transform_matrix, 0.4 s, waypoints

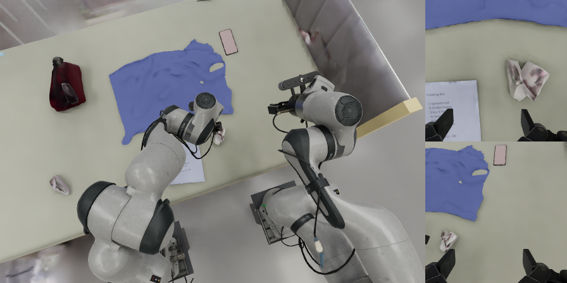R 350 -362 404, 49 0 -87, -1 -100 0, 89. L 410 -74 136, -1 4 -100, -19 -98 -4, 89. Camera 76 3 1226, 25 -9 -96, -32 -95 0
right matrix: 0.872 -0.007 0.489 0.350 -0.008 -1.000 0.000 -0.362 0.489 -0.004 -0.872 0.404; gripper: 0.089
left matrix: 0.982 -0.188 -0.005 0.410 -0.188 -0.981 0.037 -0.074 -0.012 -0.036 -0.999 0.136; gripper: 0.089

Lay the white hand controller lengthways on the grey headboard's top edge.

right matrix: 0.879 -0.015 0.477 0.351 -0.016 -1.000 -0.003 -0.356 0.477 -0.005 -0.879 0.396
left matrix: 0.992 -0.128 -0.002 0.408 -0.128 -0.992 0.000 0.001 -0.002 0.000 -1.000 0.131
